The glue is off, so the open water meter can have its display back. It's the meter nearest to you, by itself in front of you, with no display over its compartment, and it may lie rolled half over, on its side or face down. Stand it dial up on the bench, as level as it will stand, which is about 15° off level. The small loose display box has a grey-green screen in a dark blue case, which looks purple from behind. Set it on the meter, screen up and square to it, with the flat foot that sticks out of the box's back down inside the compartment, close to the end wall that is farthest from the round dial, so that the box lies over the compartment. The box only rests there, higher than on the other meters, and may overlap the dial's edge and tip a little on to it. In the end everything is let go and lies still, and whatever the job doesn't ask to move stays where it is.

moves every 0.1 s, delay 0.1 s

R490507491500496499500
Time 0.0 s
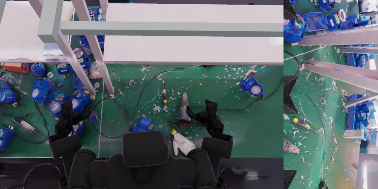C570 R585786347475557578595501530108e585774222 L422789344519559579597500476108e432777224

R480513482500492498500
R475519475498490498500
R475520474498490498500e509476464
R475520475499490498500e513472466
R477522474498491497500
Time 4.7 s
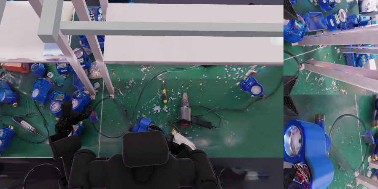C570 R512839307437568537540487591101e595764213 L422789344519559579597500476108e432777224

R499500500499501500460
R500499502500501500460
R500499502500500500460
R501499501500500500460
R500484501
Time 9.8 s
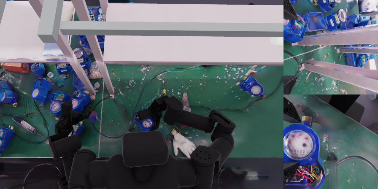C570 R517824319476592470453516587082e605753293 L422789344519559579597500476108e432777224

R502507500498501503490
R502506500
R502506499
R500506499
R500506499
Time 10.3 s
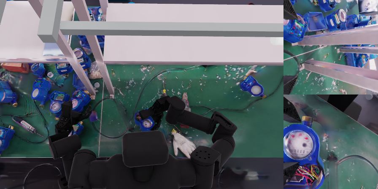C570 R518827319473591469452515587082e606754292 L422789344519559579597500476108e432777224

R500508499
R502510499
R502511499
R500500500500500500490
R500500500
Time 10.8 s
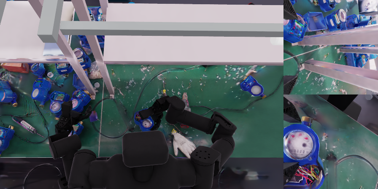C570 R517827319472591469452515586082e606754292 L422789344519559579597500476108e432777224

hold
hold
R500501500500500500527
R500501500500500500527
R501501500500500500525
R501502498500500500513
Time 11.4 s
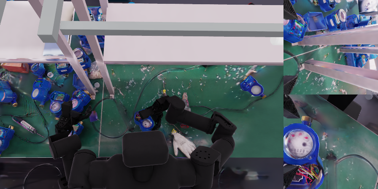C570 R517827320472591469452515586105e606754292 L422789344519559579597500476108e432777224

R501502499
R502502498
R502502499
R501501499
R502490503501500497500 L504513494498495500485
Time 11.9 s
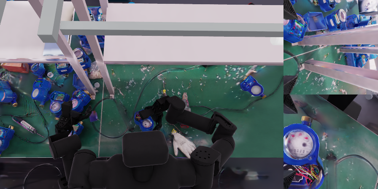C570 R517827319472591469452515586109e606753293 L422789344519559579597500476108e434777223

R504479507502499495500 L509526487495491500485
R501471510504498495500 L516532483494490498487
R501471511505498495500 L516531483494490499480
R501471510505498495500 L516531483494490499485e523495483
R501471510504499495500 L516531484494491499489e520494484
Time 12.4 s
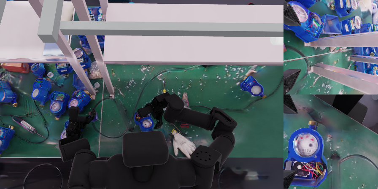C570 R520817322481594472452516586109e605750297 L425802338505565576600500494087e444776217

R499482506503499497500 L514531482494490499482
R498493504e500487510 L515532483494490499486
Re501488508 L512530483494491499490
R501498503 L509520489496495499500
L507517491496496499485
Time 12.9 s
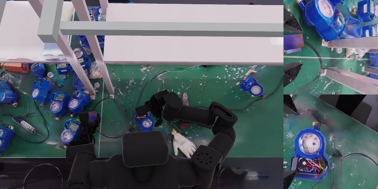C570 R520811324485596475452515586109e604744302 L431817330493572569599499512066e449772209

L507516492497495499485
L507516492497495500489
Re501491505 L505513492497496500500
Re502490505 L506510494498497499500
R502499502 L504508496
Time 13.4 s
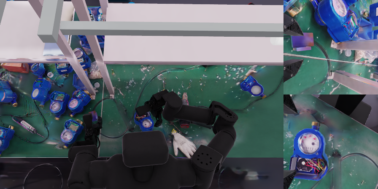C570 R520811325485596475452515586109e604743303 L433823327487575565598500520052e449771207

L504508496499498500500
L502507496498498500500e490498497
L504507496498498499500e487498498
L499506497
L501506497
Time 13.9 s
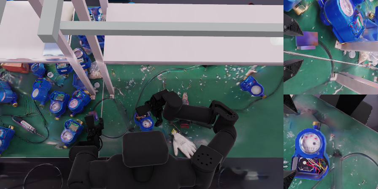C570 R520811324485596475452515586109e604742303 L434826325485576563597500523052e447770206

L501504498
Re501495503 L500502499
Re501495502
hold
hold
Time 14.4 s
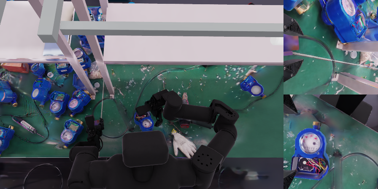C570 R520811325485596475452515586109e604741304 L435827325485576563597500523052e446770206

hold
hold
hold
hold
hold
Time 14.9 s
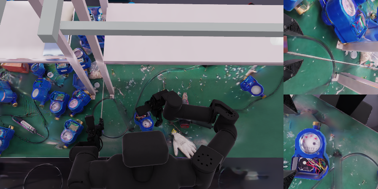C570 R520811324485596475452515586109e604741304 L434827325485576563597500523052e447769204

L509506490499497500500
L518511481499495500500
L524517477499496499500
L520519477499496499500e493483480
L514523481e482487486
L508526485
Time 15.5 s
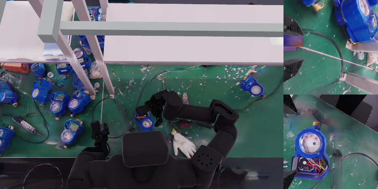C570 R520811324485596475452515586109e605740304 L442834316480576561595500530052e448764198

L504520491
L502513494
L501505498500500500460e484499501
L501502499500500500460e484499501
L501500500500501500460
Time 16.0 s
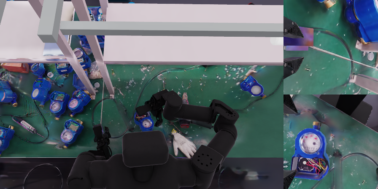C570 R520811324485596475452515586109e605740304 L442840313480577561595501530024e443762197

L501500501500500500476
L500500501500500500489
L500499501500500500491
L500499500500500500491
L500500500500500500491
L504485499500500495491
L507471498499500491491
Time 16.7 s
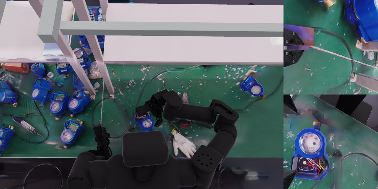C570 R520811324485596475452515586109e605740304 L444839312483578560595498530010e441762197

L505465499500499491491
L505470504500499488491e488500502
L508475509499499484491e484507510
R497498500498505506500 L504476514500500484491
R494496500496509513500e517505483 L505476516500499484491
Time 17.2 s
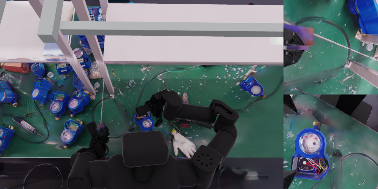C570 R519811324482595475453514587109e606741302 L451825314506581558591472530010e437763199

R494495501495511515500e520507477 L504478515499498484491
R495495502495512514500 L505479516500498483491e475509518
R495495501494512515500 L505481515499498483491e462501513
R495496501494512515500 L506484511498499484491
R496496503495512514500 L508484512499499483491
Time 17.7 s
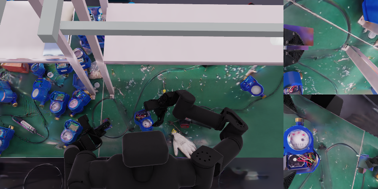C570 R515807325451583474468511594109e614745291 L457814320531577556577445533010e430767207

R496496502495511514500 L508485512499499482491e474497511
R496497502494511514495 L508486511498499483491e473495510
R496497502494512514495 L511488508498500483491
R496497502494512514495 L512489509498500482491
R497497501494512515500 L512489509498499482491
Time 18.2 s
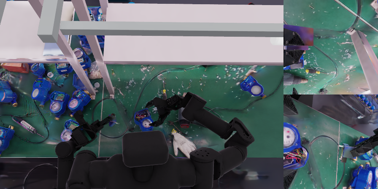C570 R512804326428566479483513598105e619747280 L463806325552566554557426535010e422767212

R497498501495512515500 L512490509498499482491
R497499501494511514500 L513491508498499481491
R497498500494511514500 L512492507498499482491
R496497501494512514500e499512475 L513492506499500482491e495502509
R497498500494512514500e497514474 L514492507499500482491e495503510
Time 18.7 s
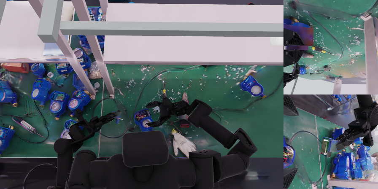C570 R509801327409540492500520598103e621751268 L470799329573544553526411538010e420769218

R495497500494512515500 L514494506498500482491
R495498500494511514495 L514493506498500481491
R495498500494511514495 L514492507498500481491
R497500500496507509500 L509496504499500489491
R498501500497506508500 L508497503499500491491
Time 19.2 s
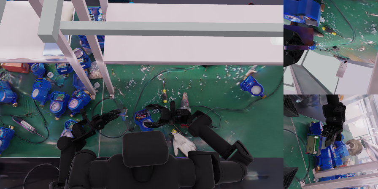C570 R506798328402519506511528595099e619757258 L476796332582524552500409541010e419771222

R497496503497507509500 L508494504499500489491
R497499500496507509500 L509494504499500488491
R498500500498504505500 L506497503499500493491
R499501500498504504500 L505498502499500495491
R499498502498504505500 L505497503500499494491
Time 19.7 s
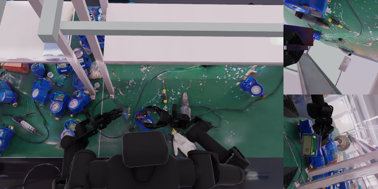C570 R505797328401506515516534593098e616761253 L479794333585511551486411543010e421773225

R498500500498504505500 L506497503500499492491
R498499501498504505500 L506497502499500492491
R498499501498505506500 L505496503499500493491
R499499501498504505500 L505497502500500495491
R500501500498502502500 L503498501
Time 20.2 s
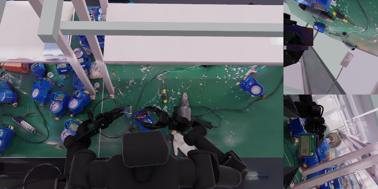C570 R504796329402497522519539590098e614763250 L482792334585502552475414544010e422775227

Le496499501
Le496498500
hold
hold
hold
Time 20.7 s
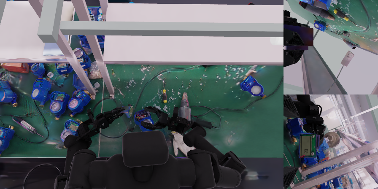C570 R504796329403497523520539590098e612764250 L482792334585501552474414544010e422775228

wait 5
R487501506
R477501510501501500500
R476499510
R480500507
R483500505
R486500503
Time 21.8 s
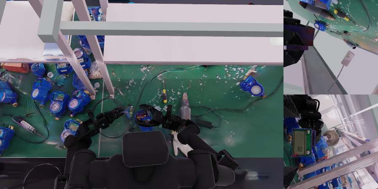C570 R494796333403497524521539590098e607769252 L482792334585501552474414544010e422774227

R489500503
R491501502
R492501502
R493501501
R493500501
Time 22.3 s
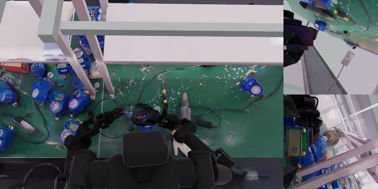C570 R490796334403497524521539590098e604771254 L482792334585501552474414544010e422774227

R493501501
R494501501
R497501501500500499460
R499501500500500499460
R500500500501500500460
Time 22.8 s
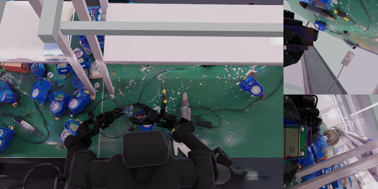C570 R487796334403497524521539590074e602771255 L482792335585501552474414544010e422774227

R500501501501500500460
R501502502500500499460 L501499498
R501502502500500499460 L501499498
R501501502500501499460 L501499499
R501501502 L501499499
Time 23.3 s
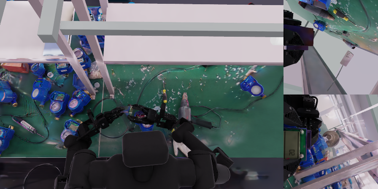C570 R487796334403497523520539590069e602771255 L482792335585501553474414544010e422774227

R502501502 L501499499
R502502502 L502500499
R502502502 L501500499
R501502502
R501502502
R502502502
R502502502
R501502502 L501500499500500500531
R501502502 L501500499500500500531
R501501501 L500501500499500500526
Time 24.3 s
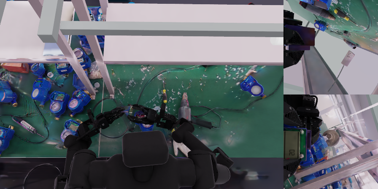C570 R487796334403497524521539590069e603771254 L482792334586501552475414544030e422774227

L499501501499500500510
L499501502
hold
hold
hold
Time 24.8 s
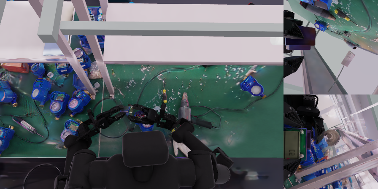C570 R487796334403497524521539590069e604770255 L482792334586501552475414544039e420773227

R504502501498501496490 L487499492
R507504502495503491490 L474498484
R508502501494504490490 L467499480
R507502498494504490490 L468496480
R507503498494504490490 L469493481
R507503498494503490490 L469491481
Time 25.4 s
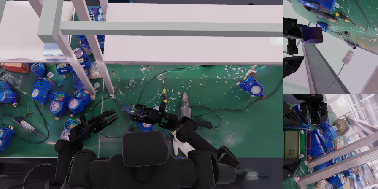C570 R491799336407518531536543583069e610766255 L468789326586501551474414544039e414768223

R504501498497501495490 L482495488
R505500500496503492490 L494500496e491492497
R509505500492506487490 Le493494499
R511501500492505485490
R511503501492505485490
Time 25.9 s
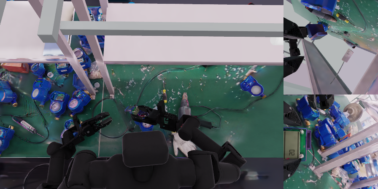C570 R496803335416541534551545573069e613763258 L463788323585501552475414544039e409764220

R510501503492506485490e493504513
R509501502492506486490e486509515
R508499503493505487490
R509502504492505486490
R509502505492506485490 Le494495500
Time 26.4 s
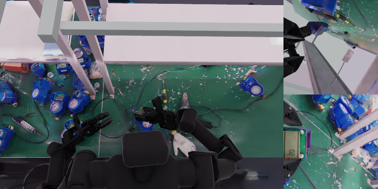C570 R503807335435569533571538559069e608765267 L463788323586501552475414544039e408764220

R509502505492506485490 Le494495500
R508503503491506486490
R508504502491506486490
R508505501491505485490
R507506501492505486490
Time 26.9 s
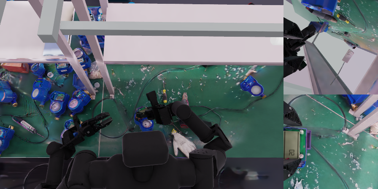C570 R510809336462589526587524543069e600766280 L463788323586501552475414544039e407763220

R502504501495503492490
R500505499497501495490e503487517
R501507498497501496490e507485516
R504507499498501495490
R503506498498501496490
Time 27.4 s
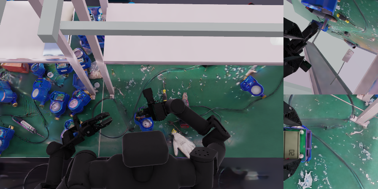C570 R512812337474594522591516538069e598762289 L463788323586501552475414544039e407763220

R501506497497501497490e504489511 Le495496500
R500506497497501497490e505486514 Le495496500
R504506499499500496490
R501504498
R500502498e501496504
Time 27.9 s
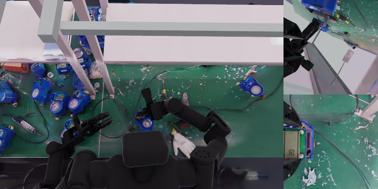C570 R513814336479596519592513536069e599758293 L463788323586502552475414544039e406762221

Re501496503
hold
hold
R499501498
hold
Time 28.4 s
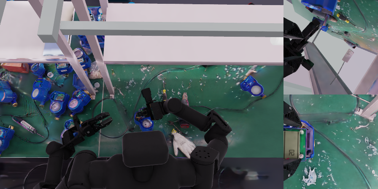C570 R513815336479596519592513536069e599758293 L463788323586501552474414544039e406762220

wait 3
R499502499
R499504498
R499506497
R498507496e505491505
R498506496e506489507
R502504500
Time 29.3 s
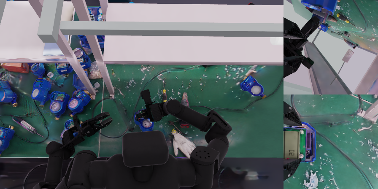C570 R512817334478596518592514536069e600757294 L463788323586501552475414544039e406762221

R500505500
R500506500
R499507499499500501490e502495503
R499507500e502494505
R502506504
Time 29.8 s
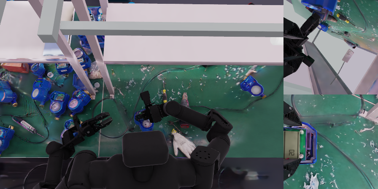C570 R511820333477596518592515537069e601755295 L463788323586501552475414544039e406762221

R501506504
R500506502
R499506501
R499506500
R499506499e500496503
